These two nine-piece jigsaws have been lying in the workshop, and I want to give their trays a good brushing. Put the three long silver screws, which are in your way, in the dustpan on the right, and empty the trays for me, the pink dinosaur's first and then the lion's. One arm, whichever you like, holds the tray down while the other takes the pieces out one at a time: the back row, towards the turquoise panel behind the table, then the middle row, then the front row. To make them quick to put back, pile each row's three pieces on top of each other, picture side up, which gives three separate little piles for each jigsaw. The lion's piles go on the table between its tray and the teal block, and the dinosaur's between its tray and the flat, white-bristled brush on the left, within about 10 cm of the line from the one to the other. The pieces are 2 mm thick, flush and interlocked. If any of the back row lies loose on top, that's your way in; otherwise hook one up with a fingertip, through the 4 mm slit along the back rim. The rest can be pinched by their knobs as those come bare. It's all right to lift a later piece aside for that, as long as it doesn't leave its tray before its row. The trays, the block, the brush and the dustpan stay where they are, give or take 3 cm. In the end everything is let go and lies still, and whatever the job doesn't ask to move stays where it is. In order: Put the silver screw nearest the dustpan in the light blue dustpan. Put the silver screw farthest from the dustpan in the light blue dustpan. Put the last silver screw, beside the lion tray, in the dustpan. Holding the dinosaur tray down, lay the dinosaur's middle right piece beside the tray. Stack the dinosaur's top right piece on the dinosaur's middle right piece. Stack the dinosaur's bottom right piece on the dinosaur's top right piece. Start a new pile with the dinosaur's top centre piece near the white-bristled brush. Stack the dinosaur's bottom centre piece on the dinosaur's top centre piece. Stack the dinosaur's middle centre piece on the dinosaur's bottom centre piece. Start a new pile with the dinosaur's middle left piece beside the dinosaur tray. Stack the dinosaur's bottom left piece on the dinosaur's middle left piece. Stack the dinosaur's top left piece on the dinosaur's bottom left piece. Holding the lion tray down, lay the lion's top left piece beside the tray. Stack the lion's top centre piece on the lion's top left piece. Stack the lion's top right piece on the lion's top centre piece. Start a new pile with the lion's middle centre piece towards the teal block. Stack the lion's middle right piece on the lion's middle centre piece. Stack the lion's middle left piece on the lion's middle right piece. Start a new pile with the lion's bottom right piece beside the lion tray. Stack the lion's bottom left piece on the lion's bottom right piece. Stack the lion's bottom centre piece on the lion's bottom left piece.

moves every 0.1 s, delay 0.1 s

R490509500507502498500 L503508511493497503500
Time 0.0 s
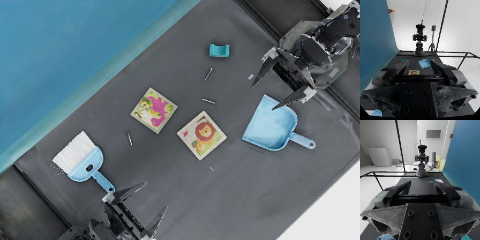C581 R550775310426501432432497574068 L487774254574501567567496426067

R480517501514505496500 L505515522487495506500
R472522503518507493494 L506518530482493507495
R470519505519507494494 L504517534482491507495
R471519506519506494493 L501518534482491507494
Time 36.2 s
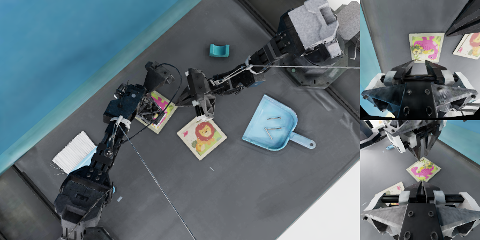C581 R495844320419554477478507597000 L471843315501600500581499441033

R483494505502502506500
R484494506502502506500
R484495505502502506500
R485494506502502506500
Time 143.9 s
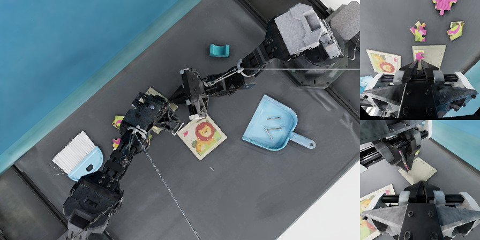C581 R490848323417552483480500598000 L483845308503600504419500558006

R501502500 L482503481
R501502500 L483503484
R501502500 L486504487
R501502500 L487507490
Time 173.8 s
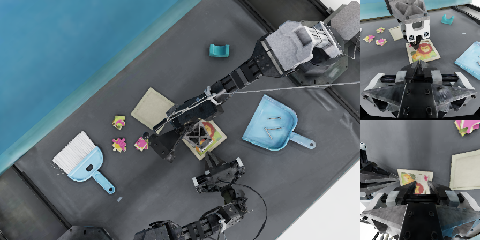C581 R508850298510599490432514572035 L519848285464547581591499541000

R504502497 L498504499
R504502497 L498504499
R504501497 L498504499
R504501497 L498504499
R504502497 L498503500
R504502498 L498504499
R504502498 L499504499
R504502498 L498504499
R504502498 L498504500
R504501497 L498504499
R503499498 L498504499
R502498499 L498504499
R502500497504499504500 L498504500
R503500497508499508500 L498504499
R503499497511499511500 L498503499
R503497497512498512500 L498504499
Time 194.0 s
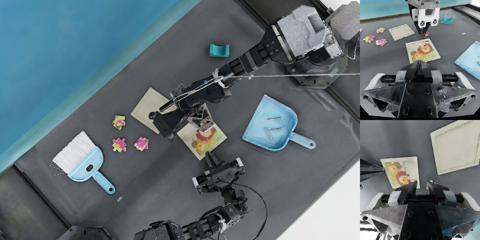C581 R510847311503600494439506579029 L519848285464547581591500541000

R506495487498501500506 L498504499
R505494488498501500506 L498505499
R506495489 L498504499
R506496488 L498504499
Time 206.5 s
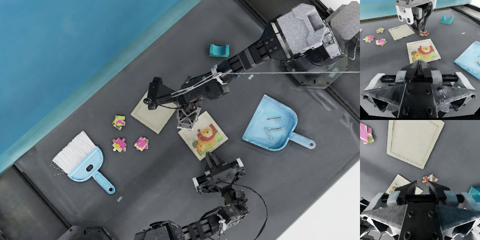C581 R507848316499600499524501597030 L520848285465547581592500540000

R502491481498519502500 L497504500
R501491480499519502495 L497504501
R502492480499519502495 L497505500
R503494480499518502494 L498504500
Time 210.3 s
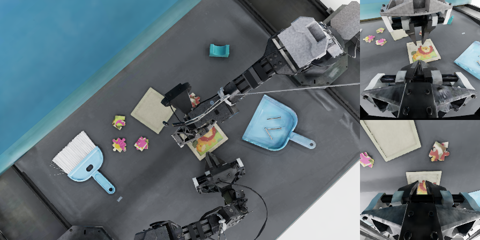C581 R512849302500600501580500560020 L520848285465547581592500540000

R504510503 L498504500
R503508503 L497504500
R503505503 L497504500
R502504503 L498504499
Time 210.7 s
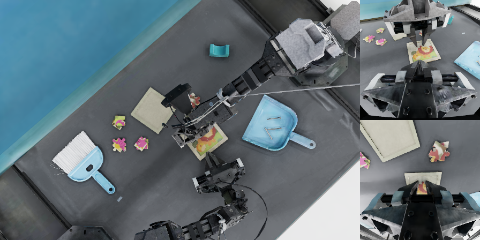C581 R512850302500600501580499560020 L520848285465547581592500540000

R503504503 L497504500
R503503502 L497504500
R503503503 L497504500
R502503502 L498504500
R502503502 L497504500
R502502503 L497504500
R502502502 L497504500
R502502502 L497504500
R502502501 L498504500
R502501501 L497504500
R501501502 L498504500
L497504500
R501501502 L497504500
L497504500
L497504500
R502502501 L497504501
L497505500
L497504500
R501501501 L497504500
R501501501500500499480 L497504500
R502501501500500499480 L497504500
R502502501500500499493 L497504500
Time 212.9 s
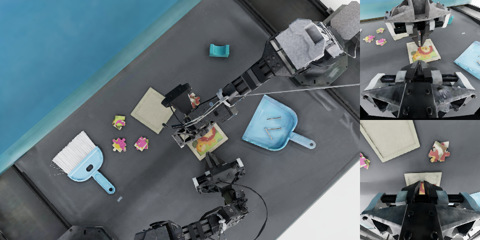C581 R512850302500600502580499560007 L520848285465547581592500540000

R501502500500500499494 L498504500
R501501500500500499494 L497504500
R501502500500500499494 L497504500
R501501501 L497504500
R502499501 L497504500
R501496501 L497504500
R500494501 L498504500
R499493499500499501494 L497504500
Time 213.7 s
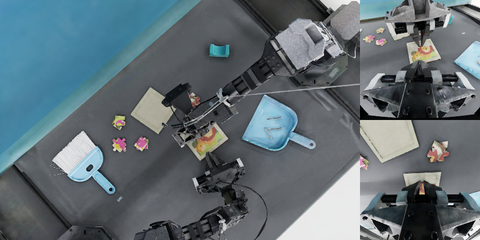C581 R513850303502600502580498560007 L520848285465547581592500540000

R497491498 L497504500
R496487498498500503494 L497504500
R494483497497500504494 L497504500
R494484497498499504494 L497504500
R495486497498499503494 L497504500
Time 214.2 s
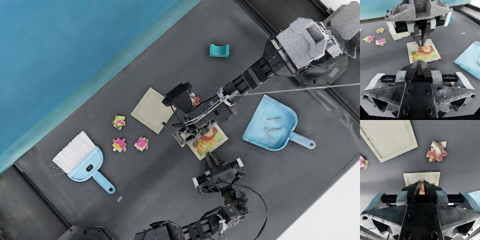C581 R513849303501600502580498560007 L520848285465546581592500540000

R494487496498499504494 L497504500
R494487497498500504494 L497504500
R494488497498500503494 L497504500
R493489496498500503494 L497504500
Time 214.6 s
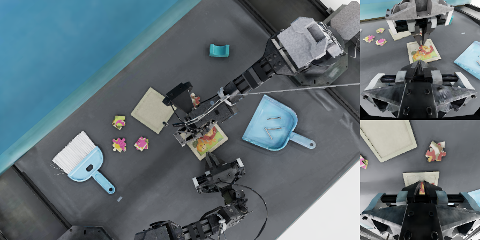C581 R513849303501600502580498560007 L520848285465546581592500540000

R494491496498500503494 L497504500
R495493497 L497504500
R496495498 L497504500
R497497498 L498504500
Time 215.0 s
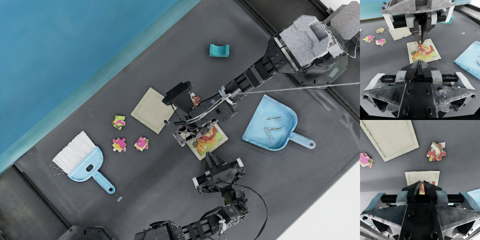C581 R513847302499600501580500560007 L520848285465546581592500540000

R498498498 L497504500
R498499499 L497504500
L497504500
L497504500
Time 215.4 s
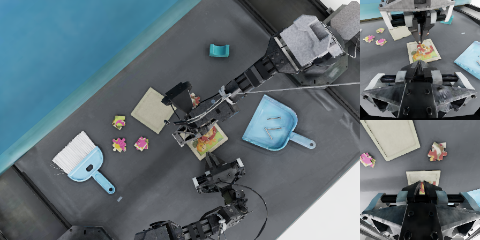C581 R512846302499600500580501560007 L520848285465546581592500540000

L497504500
L497504500
R502500512500494500494 L497504500
R503500522500488500494 L498504500
R505501535501485500494 L497504500
R507503542501484499494 L497504500
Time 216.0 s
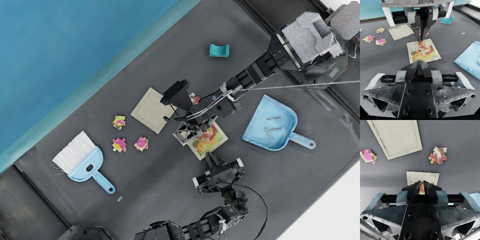C581 R512845307497600499571503570007 L520848285465546581592500540000

R508503544501483499494 L497504500
R508502543501483499494 L497504500
R509503542501483498494 L497504500
R510504542501483498494 L498503500
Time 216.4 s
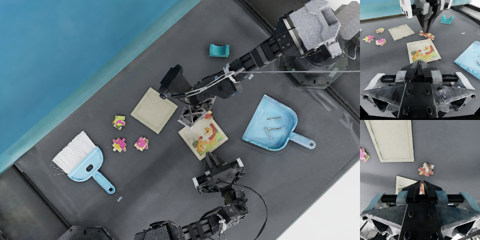C581 R513845320497600499552503586007 L520848285465546581592500540000

R510504542501483498494 L497504500
R510505541501483498494 L497504500
R512511534501484498494 L497504500
R512516526500485499494 L497504500
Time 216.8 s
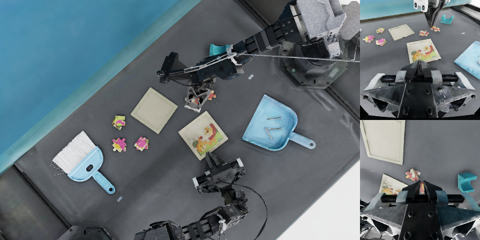C581 R514845333497600499530502595007 L520848285465546581592500540000

R512517515500491498494 L497504500
R510513508501497497494 L497503500
R509511504501500496494 L497504500
R510512503501501496494 L498504500
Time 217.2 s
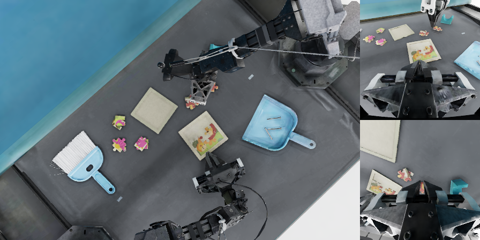C581 R516847336496600498522502598007 L520848285465546581592500540000

R510514504501501495494 L497504500
R511514504501501495494 L497504500
R510513503501501495514 L497504500
R509511504501501496510 L497504500
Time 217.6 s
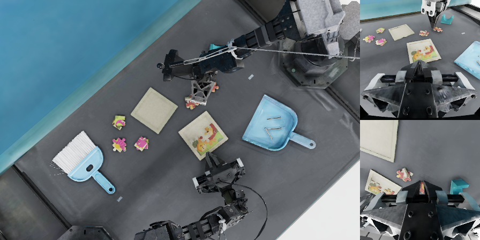C581 R516848336497600499522502598009 L520848285465546581592500540000

R508511504501501496506 L497504500
R509510503501501496500 L497504500
R509510504501501496500 L497504500
R506507503 L497503500
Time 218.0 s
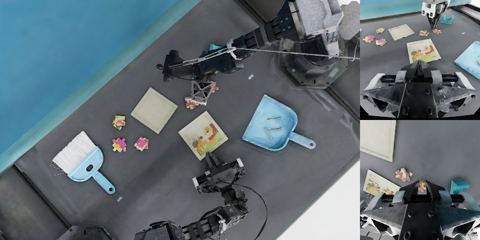C581 R517850337499600499522501598017 L520848285465546581592500540000

R501497502500501501500 L497504500
R496489500499500503500 L497504500
R496487489499493503500 L497504500
R497487478499487503500 L497504500
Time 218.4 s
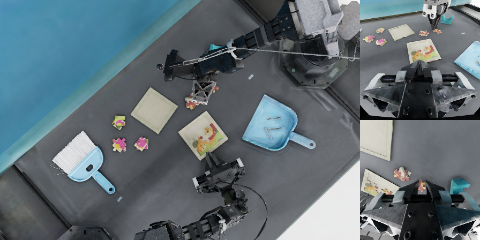C581 R518849337499600499521501598016 L520848285465546581592500540000

R496487468499481503500 L497504500
R495487461499478503500 L497504500
R495489461499478503500 L497504500
R495491462500479502500 L498504500
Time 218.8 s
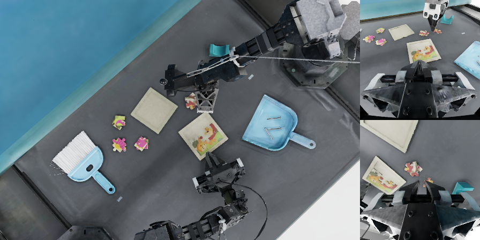C581 R518847327498600499497501600016 L520848285465546581592500540000

R495495463500479502500 L497504500
R495496462500478502500 L498503500
R496498462500478501500 L497503500
R496498462500478501500 L498503499
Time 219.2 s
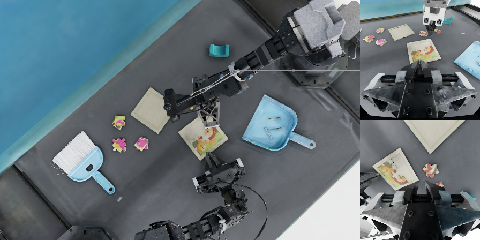C581 R517847316498600499472501596016 L520848285465546581592500540000

R497498473499486501500 L497503500
R497496475499488502500 L498504500
R496497476499488502500 L498504500
R496497475499487502500 L497503500
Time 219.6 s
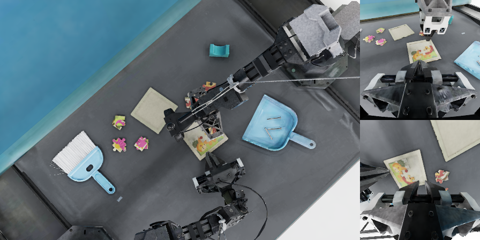C581 R517847308498600499456501590016 L520848285465546581592500540000

R497497480499490502500 L498504499
R497496482499492501500 L497504500
R497496484499493501500 L497504500
R497495484499493502500 L497504500
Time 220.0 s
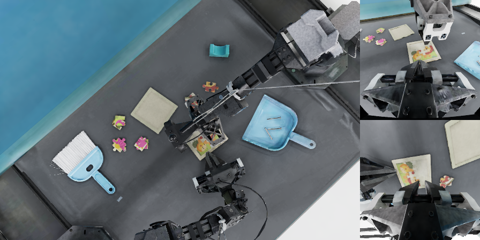C581 R517847304499600499447500585016 L520848285465546581592500540000

R497496483499493502500 L497504500
R497496484499493501500 L497504500
R498495484499493501500 L497505500
R498495486499494501500 L497504500
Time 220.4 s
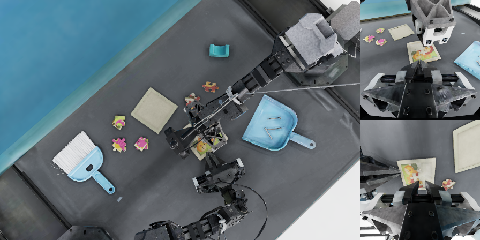C581 R517847301499600499442500581016 L520848285465546581592500540000

R498496488499496502500 L498504500
R498496491499497502500 L497504500
R497496492 L497504500
R498495493 L498504500
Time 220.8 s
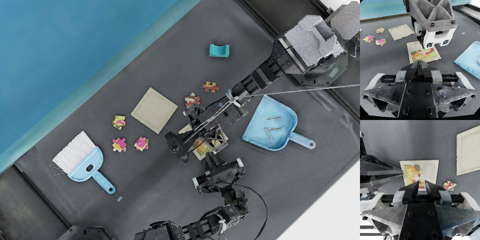C581 R517848299499600499439500580016 L520848285465546581592500540000

R497495493 L497504500
R497495492 L497504500
R498496493 L497504500
R498497496 L497504500
R499498499 L497503500
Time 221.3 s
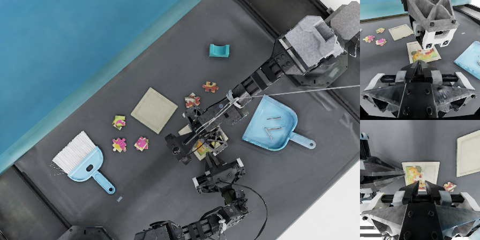C581 R517847298498600498438500579016 L520848285465546581592500540000

L498504500
L497504499
L498504499
L497504500
L498504500
L497504500
L497503500
L498504500
L497504500
R501502499499500499500 L497504500
R502505498 L497504500
R502506498499500498500 L498503500
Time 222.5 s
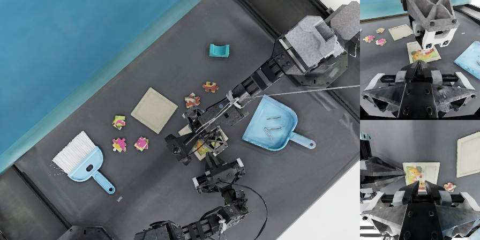C581 R517847297498600497438501578016 L520848285465546581592500540000

R503509500 L497504500
R504512502502500497500 L497504500
R504513503502500497500 L497504500
R504513504502500496500 L498503500
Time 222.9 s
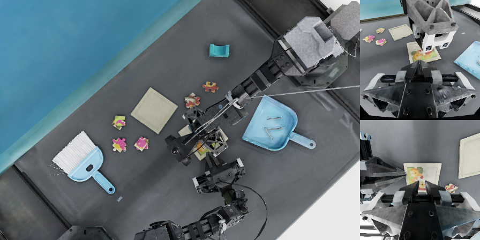C581 R517848297499600497438502578016 L520848285465546581592500540000

R504509503502500497500 L497504500
R502507502 L497504500
R502506502 L497504500
R502506502 L497504500
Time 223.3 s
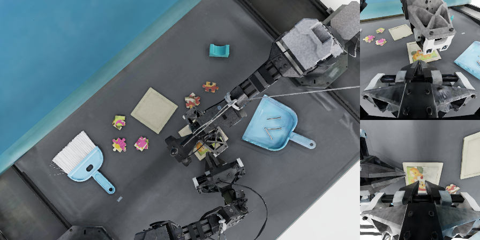C581 R518849297500600498437502578016 L520848285465546581592500540000

R502505502 L498504500
R502505502 L496504500
R501504502 L497504500
R501503502 L497504500
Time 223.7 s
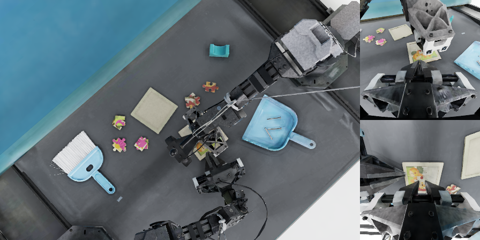C581 R518850297501600498437502578016 L520848285465546581592500540000

L497504500
L498504500
R500502501 L498504500
L497504500
L497503500
L497504500
R500501500500501500484 L497504500
R501502501500501500484 L498503500
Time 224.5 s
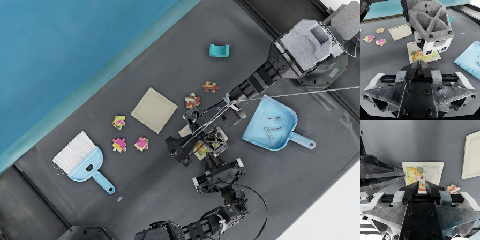C581 R517850298501600499437501578007 L520848285465546581592500540000

R501501499499500500494 L497504500
R502501499499500500494 L497504500
R502501500500500500494 L497504500
R502499499 L497503500
R501498499499500500494 L497504500
R500495499499500501494 L497504500
R500493498498500501494 L498503500
R499491498 L497503500
R498488497498500503494 L497504500
R497485497498500504494 L497504500
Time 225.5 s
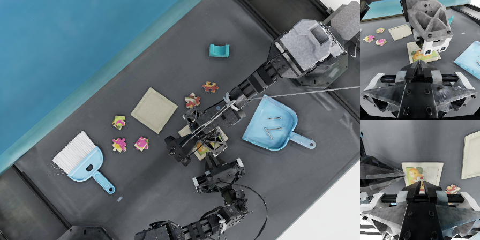C581 R517850297501600498438502578007 L520848285465546581592500540000

R497482497497500504494 L497503500
R498485498498500503494 L497504500
R499489499 L498504499
R499491499 L497504500
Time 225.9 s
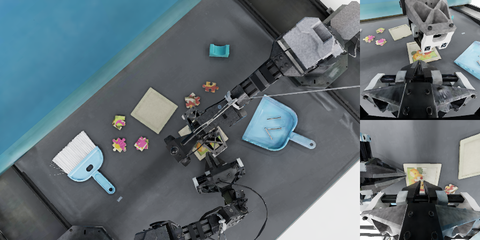C581 R517848297499600496438502578007 L520848285465546581592500540000

R500492499 L497504500
R500492499 L497504500
R500492499 L497504500
R500493499 L497504500
R501496500 L497504500
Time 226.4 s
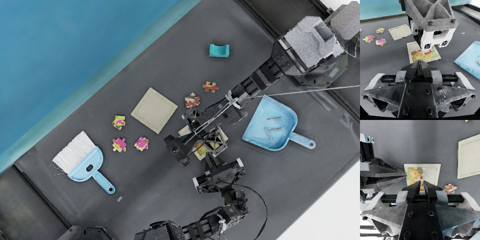C581 R516846296498600496438502578007 L520848285465546581592500540000

R502498500 L497504499
L498504500
L497504500
L498504500
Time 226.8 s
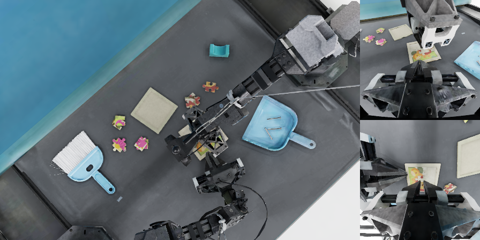C581 R517846296497600496438502578007 L520848285465546581592500540000

L497504500
R500500516 L497504500
R502500531 L497504500
R499499541501500500494 L498503500
R497500546 L497504500
R499501546 L497504500
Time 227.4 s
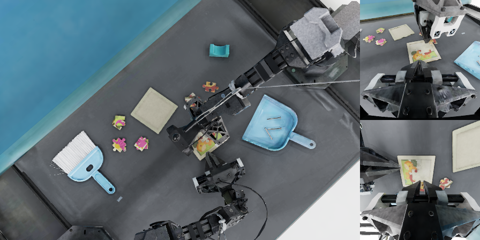C581 R518845307498600497437501578007 L520848285465546581592500540000

R499500531 L497503500
R500500531501501499494 L497504500
R501501535 L497504500
R500501543 L497504500
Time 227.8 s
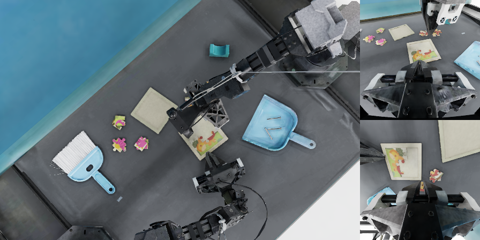C581 R518845318498600497437501578007 L520848285465546581592500540000

R498501533 L498503500
R501507526501501500494 L497504500
R505513524 L497504500
R504514518501499499494 L497504500
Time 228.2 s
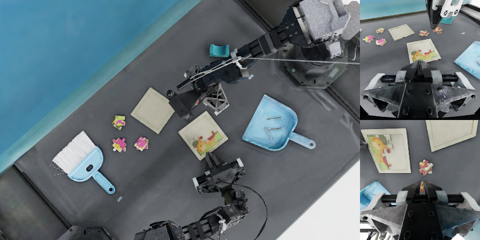C581 R519846328498600498437500578007 L520848285465546581592500540000

R501511513501501498494 L498504500
R502509506 L497503500
R503511504501500497494 L497504500
R504512504501500497494 L497504500
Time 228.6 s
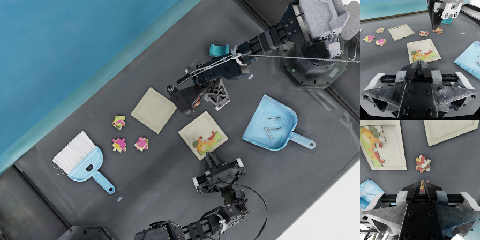C581 R519848331498600499438500578007 L520848285465546581592500540000

R503511504501500497494 L498503500
R503510504501500497514 L497504500
R503508503501500498510 L497504500
R502508503501500498506 L497504500
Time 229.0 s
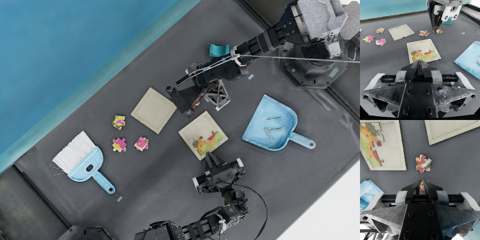C581 R519849331499600499438500578017 L520848285465546581592500540000

R502507503 L497504500
R502508503 L498504500
R502505502 L497504500
R497495501499500501500 L497504500
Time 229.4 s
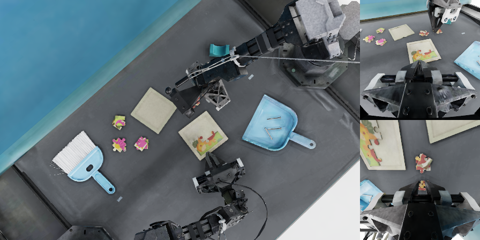C581 R520850331501600500437501578016 L520848285465546581592500540000

R494487500499500504500 L497504500
R492486485498501504500 L497504500
R492485470499501503500 L497504500
R493489472 L497504500
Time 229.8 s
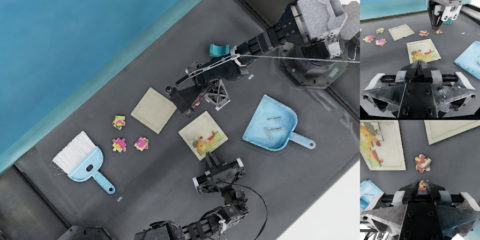C581 R519848329499600499439500579016 L520848285465546581592500540000

R494492467 L497504500
R492495464 L498503500
R491495457 L497504500
R492496453498499501500 L497504500
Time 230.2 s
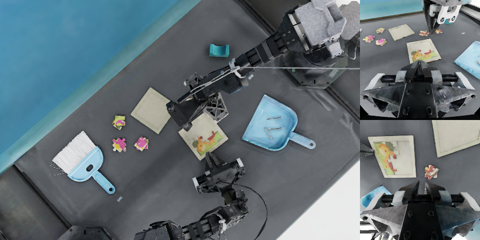C581 R517846317499600499439500579016 L520848285465546581592500540000

R492498456 L497504500
R493498463 L498503500
R493497468 L497504500
R495497479 L497504500
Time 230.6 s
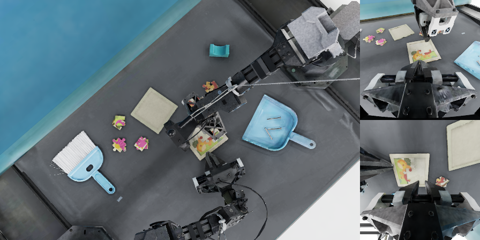C581 R516847305499600499438500578016 L520848285465546581592500540000

R496496482 L497504500
R495496482 L497504500
R495496482 L497504500
R495495483499501502500 L497504500
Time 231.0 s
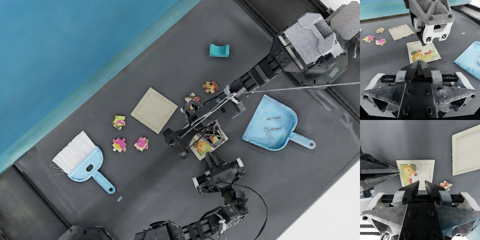C581 R515847301499600499438501578016 L520848285465546581592500540000

R496496486 L497504500
R496496486 L498504500
R496495485 L497504500
R496495486 L498504500
